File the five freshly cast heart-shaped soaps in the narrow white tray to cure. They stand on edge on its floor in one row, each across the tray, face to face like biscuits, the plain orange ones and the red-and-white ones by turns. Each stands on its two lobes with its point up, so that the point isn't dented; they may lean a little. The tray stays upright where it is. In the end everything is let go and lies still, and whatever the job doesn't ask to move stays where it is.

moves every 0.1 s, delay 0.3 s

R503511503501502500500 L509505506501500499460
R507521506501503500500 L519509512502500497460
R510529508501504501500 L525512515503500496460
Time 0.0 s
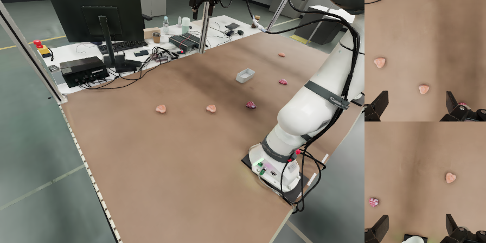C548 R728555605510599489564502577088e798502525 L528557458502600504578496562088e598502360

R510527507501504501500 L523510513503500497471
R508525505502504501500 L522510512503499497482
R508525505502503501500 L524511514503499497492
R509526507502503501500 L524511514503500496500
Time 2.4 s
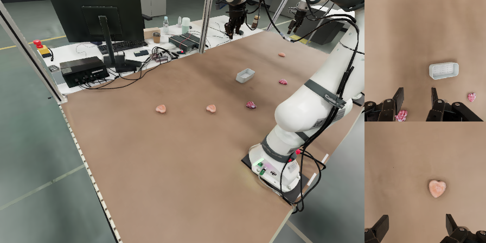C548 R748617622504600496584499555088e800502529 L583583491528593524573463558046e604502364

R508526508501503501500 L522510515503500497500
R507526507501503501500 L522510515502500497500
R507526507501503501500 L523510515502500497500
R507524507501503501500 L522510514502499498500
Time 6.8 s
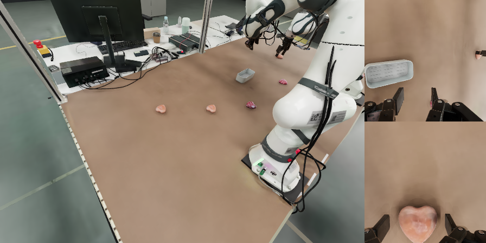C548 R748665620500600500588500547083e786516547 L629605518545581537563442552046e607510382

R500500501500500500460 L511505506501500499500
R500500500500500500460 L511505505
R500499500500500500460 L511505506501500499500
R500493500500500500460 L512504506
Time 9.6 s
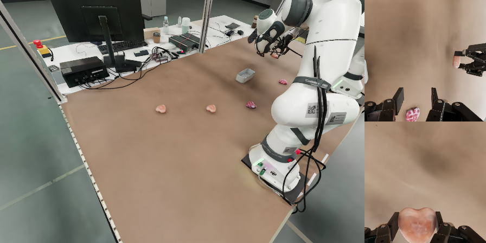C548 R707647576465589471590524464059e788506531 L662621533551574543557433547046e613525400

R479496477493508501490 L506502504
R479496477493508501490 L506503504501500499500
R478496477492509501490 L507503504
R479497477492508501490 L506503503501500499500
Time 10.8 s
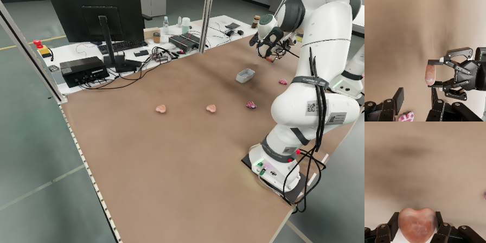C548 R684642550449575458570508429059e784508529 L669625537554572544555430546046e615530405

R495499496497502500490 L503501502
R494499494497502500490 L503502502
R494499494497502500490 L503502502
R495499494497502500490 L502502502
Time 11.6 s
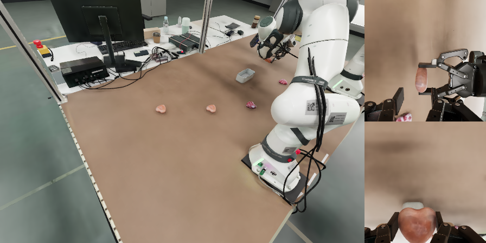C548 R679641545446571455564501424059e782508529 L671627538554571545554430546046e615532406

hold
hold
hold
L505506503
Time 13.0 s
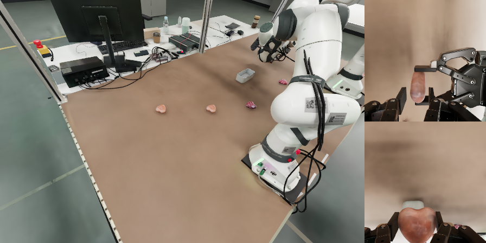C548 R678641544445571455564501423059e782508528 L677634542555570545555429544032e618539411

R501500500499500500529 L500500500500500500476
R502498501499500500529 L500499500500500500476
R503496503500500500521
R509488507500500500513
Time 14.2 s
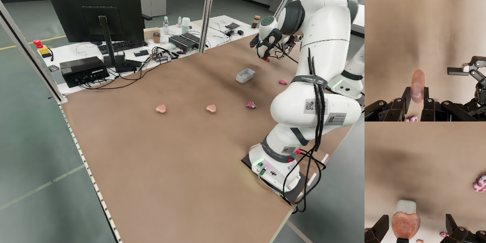C548 R688634544452578460575513435088e791503520 L669630537550576541559435548023e618533407

R516505481513486499500 L477499483495500506490
R515507481513485498500 L477500483495499506490
R514507480513485497500 L477500484495499506490
R514507481512485497500 L476501483495500506490
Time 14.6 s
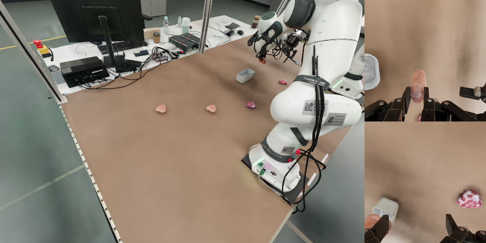C548 R694635536460586467587523456088e795500514 L660630531543583535564444553023e618527402

R515507481511486497500 L476500484495500506490
R514507480510486497500 L476501483495499506490
R513508481510485497500 L477501484495499505490
R513509481510485496500 L477501483495500505490
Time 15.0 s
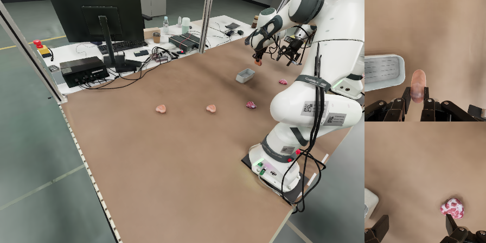C548 R700639528470592475595526482088e798499509 L650631524536589530568454557023e618523399

R513509482509486496500 L476501484495500505490
R511507485509486496500 L478501485496499506490
R509506489508486496500 L480501486496499505490
R507505492508487495500 L485502488496500505490
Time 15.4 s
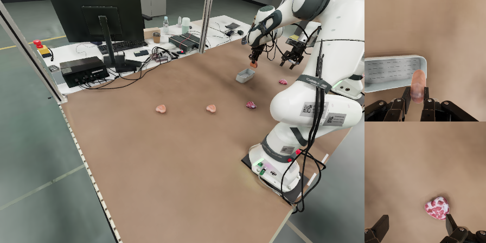C548 R705642519479596482597522508088e799499506 L640631518529593523571463560023e617520396

R507506492507487495500 L487501491496500505490
R506507492506487495500 L488501493496500505490
R505507492505488495500 L489500492496500504490
R503504497503494497500 L492500495498499502490
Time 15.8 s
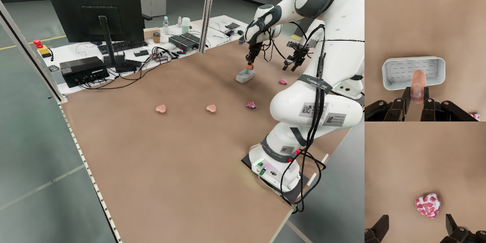C548 R708645514488599490594515530088e799499505 L632632513522596518573472562023e617518393

R503504497503495498500 L494500496499499502490
R504505496503493498500 L495501495498500503490
R504506495503493497500 L492501495498500503490
R502503498501497498500 L495499497
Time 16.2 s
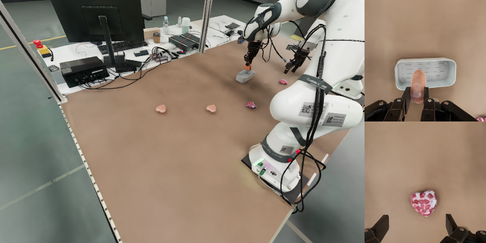C548 R710647511494600495589508544088e797499505 L628633510517598514574478564023e617518393

R502503499501497498500 L496500497499500501490
R503505498502496498500 L496502496
R502506497502495498500 L494502496498500502490
R501505497501496498500 L494502496
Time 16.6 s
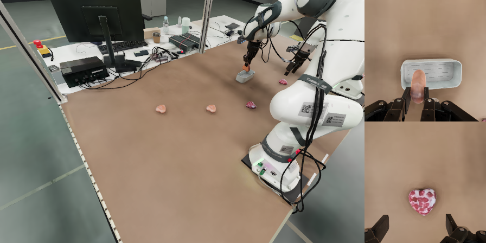C548 R711648510497600498586504551088e796500506 L626633509514598512574481564023e617517393

R501503499 L497500498
hold
hold
hold
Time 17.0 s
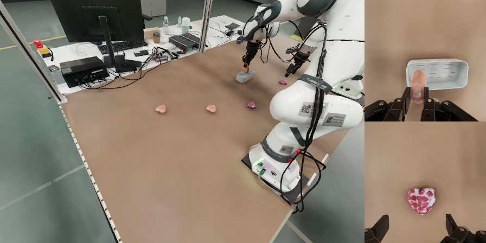C548 R712650508500600499582501557088e794500507 L624634507512599510575484565023e617517393

R501513503501499500500 L500510500
R501527505501498500500 L501520499
R500533505500498500500 L501530500
R498528505499498500500 L502531501
R497517503 L500525501
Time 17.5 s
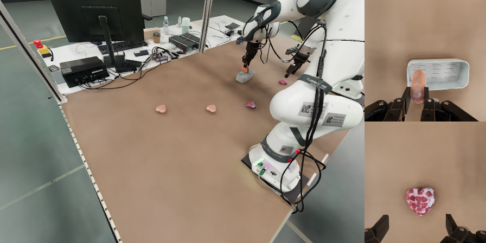C548 R712653509500600500582500558088e792501508 L624636507512599510575485565023e617518394

R499515500 L499521501
R500511499500500501492 L499515500
R500508501500500501492 L499511499
R500504501501500500460 L498507499
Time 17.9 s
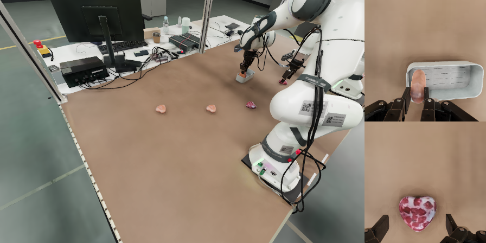C548 R712663510501600500580500560088e782505516 L624648507512599510575485565023e618522398

R500502500501500500460 L498505499
R499500499500500500460 L499503500501500499514
R500500500500500500460 L501502500501500499510
R500499500500500500460 L501501499501500499510
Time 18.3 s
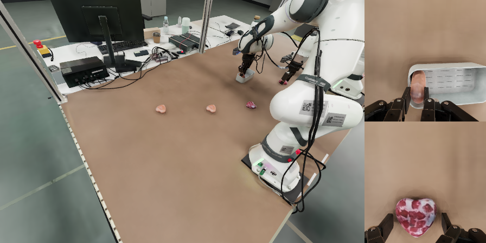C548 R712666510500600500580500560072e779507517 L623652506512599510575485565023e617523399

R500498500500500500460 L501499500
R500492500500500500460 L500491500
R500487500 L500485499
R495480497499499501490 L500475498499500500512
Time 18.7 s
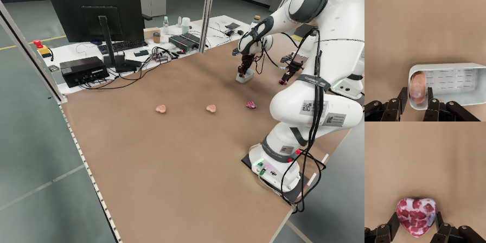C548 R712666510500600500580500560060e779507517 L623652506512599511575484565034e617523399

R490478492499498502490 L500471498499500500512
R482479487499498503490 L498476494501502496510
R477482485499498503490 L497484488503503491500
R474486483498498503490 L495492482504504488500
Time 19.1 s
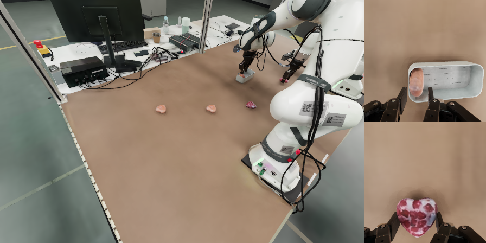C548 R710661509499600500580501560060e783505515 L623645506513599511575483564040e616520396

R474488484498498503490 L497492482505505489500
R473490482499498503490 L500492482505505489500
R473491482499498503490 L498493481505504489500
R472491482499498503490 L496494480505504489500
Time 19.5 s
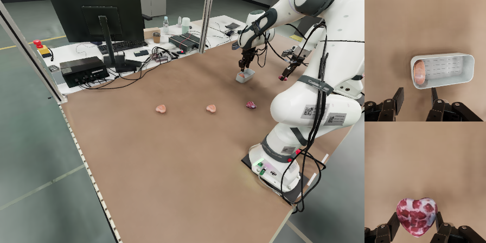C548 R700653503494600498578506563060e785504512 L622638501525596514575472560046e612515390

R472491483499498503490 L497494480505504489500
R472491483499498503490 L499494481505504489500
R473492483499498502490 L498494481506503490500
R473493484499498503490 L498494481506503490500
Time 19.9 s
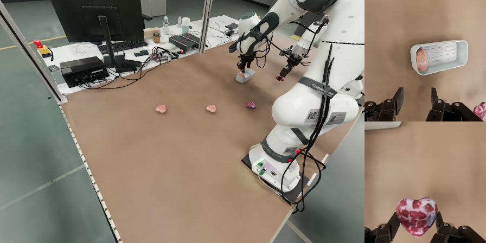C548 R689649496489599496575511565060e781505513 L620635494540590518573457553046e608511384

R472493483500498503490 L498494480506503490500
R471493482500498503490 L498495480505504490500
R471493483500498503490 L498495480505504490500
R471493484499498503490 L499495480506503490500
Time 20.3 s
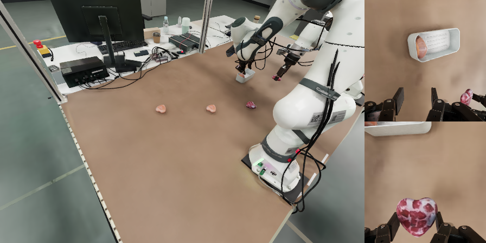C548 R678646489484599494572515567060e777508513 L619633486553582522568443546046e605508378

R472494484499498503490 L498495481506502491500
R471494483500498502490 L498495480506502491500
R471494483500498502490 L499495481506503491500
R471494483500499503490 L498496484506502491500
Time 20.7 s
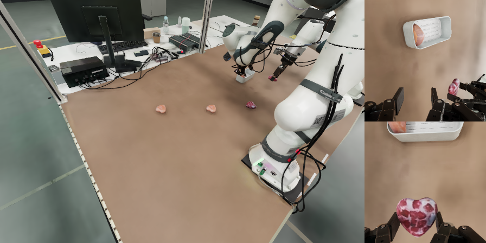C548 R666643482480598493569520569060e771511513 L618631478565572525562431538046e602506374

R471494483500499503490 L499497487505502492500
R471494483500498503490 L501497491506502492500
R470493482 L501498491506502492500
R474495486500499502490 L499499491505502492500
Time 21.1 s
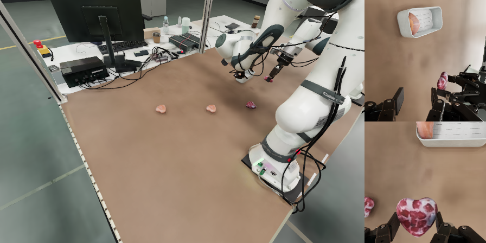C548 R654640474476597491567523571060e765515512 L618629470574561528554421530046e600505372

R477496487500499503490 L499499490505502492500
R482497489500498503490 L501498492505501492500
R484496491499498503490 L502500491505501493500
R490497496 L501500495503501496500
